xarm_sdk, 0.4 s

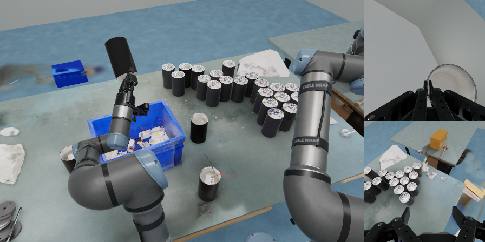R 344 -709 574, 36 -46 -81, -83 -56 -4, 88. L 710 19 532, 81 -40 44, 58 42 -69, 7. Camera -164 113 1103, 66 -24 -71, -34 -94 0
right.set_servo_cartesian([343.8, -709.3, 573.9, -176.9, -35.7, -57.6])
right.set_gripper_position(850)
left.set_servo_cartesian([710.2, 18.9, 532.5, -57.9, 35.0, -96.5])
left.set_gripper_position(68)

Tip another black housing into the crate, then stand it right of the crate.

right.set_servo_cartesian([343.9, -709.2, 573.9, -176.9, -35.6, -57.6])
left.set_servo_cartesian([681.9, -89.8, 500.1, -80.7, 8.7, -95.2])
left.set_gripper_position(2)
